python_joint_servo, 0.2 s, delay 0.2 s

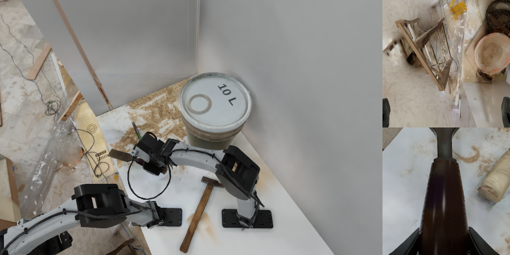R joints 63 106 76 -34 -5 -8, 191 216 83, 13 42 -90, 95 -32 -2, 37. L joints 115 103 91 -78 7 84, -121 488 141, 11 5 -99, 52 -86 2, 98. Camera -156 42 982, 51 1 -86, 2 -100 0
right.servo_j([1.092, 1.852, 1.327, -0.600, -0.081, -0.133])
right.gripper.move(0.037)
left.servo_j([2.009, 1.794, 1.589, -1.367, 0.125, 1.464])
left.gripper.move(0.098)

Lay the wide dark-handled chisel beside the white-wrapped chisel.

right.servo_j([1.147, 2.384, 2.089, -0.896, 0.197, 0.423])
right.gripper.move(0.000)
